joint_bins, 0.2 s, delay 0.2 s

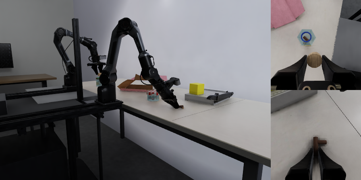R joints -53 108 -31 -50 -26 22, 252 -546 13, 59 -25 -77, -40 -92 0, 11. L joints -6 69 -38 -24 60 86, 185 199 139, 5 -34 -94, -99 -15 0, 33. Camera -471 -1174 271, 58 79 -18, 80 -60 -1

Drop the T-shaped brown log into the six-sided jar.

141 103 144 151 137 115 0 128 128 128 128 128 128 0
